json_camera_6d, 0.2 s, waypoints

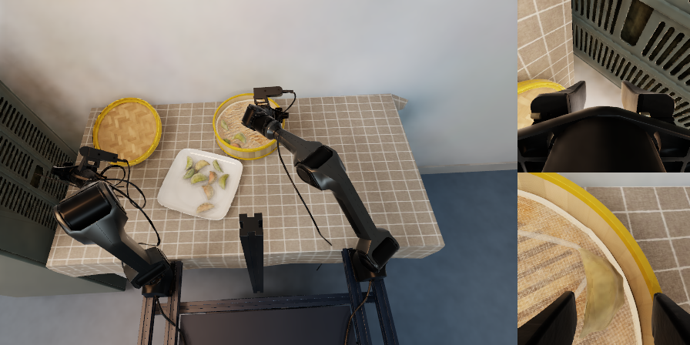R 54 -209 1078, 32 -20 93, 95 2 -32, 41. L -576 -14 914, -73 -28 63, -60 -19 -78, 42. Camera 936, -1 -48 -88
{"right": {"position": [0.054, -0.209, 1.078], "rotation": [-0.041, -0.980, -0.197, 0.947, 0.025, -0.321], "gripper": 0.041}, "left": {"position": [-0.576, -0.014, 0.914], "rotation": [-0.336, 0.941, 0.030, -0.601, -0.190, -0.776], "gripper": 0.042}}

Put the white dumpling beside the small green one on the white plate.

{"right": {"position": [0.055, -0.204, 1.101], "rotation": [-0.013, -0.984, -0.179, 0.945, 0.047, -0.324], "gripper": 0.040}, "left": {"position": [-0.576, -0.014, 0.914], "rotation": [-0.335, 0.942, 0.030, -0.601, -0.189, -0.777], "gripper": 0.041}}
